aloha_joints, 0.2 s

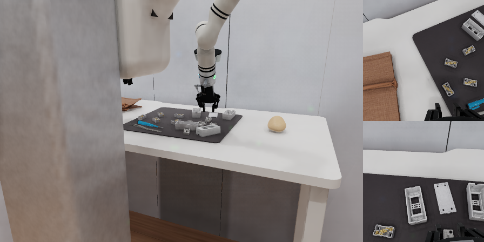R joints 81 99 -5 68 40 -36 -72, 452 -62 52, 51 10 -85, 18 -98 -1, 31. L joints -67 -48 172 106 98 34 -220, 345 240 157, 24 -11 -97, -42 -91 0, 27. Camera -517 -386 295, 87 40 -28, 41 -91 0
[-1.169, -0.842, 3.005, 1.848, 1.716, 0.600, -3.836, 0.44, 1.409, 1.731, -0.081, 1.194, 0.697, -0.622, -1.251, 0.50]

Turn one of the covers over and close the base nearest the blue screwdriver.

[-1.169, -0.842, 3.005, 1.848, 1.716, 0.600, -3.836, 0.45, 1.439, 1.716, -0.084, 1.221, 0.780, -0.632, -1.278, 0.49]
